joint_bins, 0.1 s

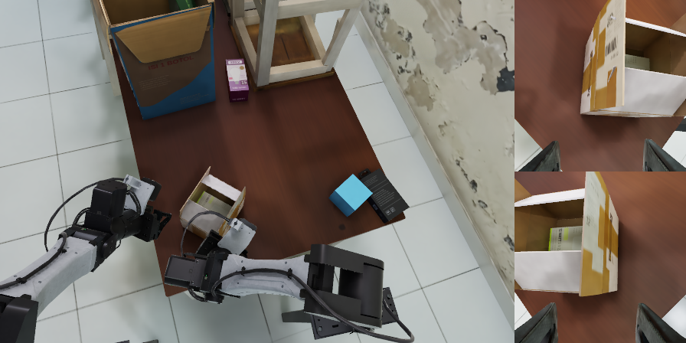R joints 69 111 64 -39 39 111, 220 -34 221, 60 -19 -77, -59 -76 -27, 52. L joints -23 94 39 -1 20 1, 310 116 227, 36 -53 -77, -55 -78 28, 53. Camera 37 4 1103, 36 -16 -92, -19 -98 9

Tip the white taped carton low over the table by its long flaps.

129 130 129 128 128 130 134 128 130 128 131 129 128 134
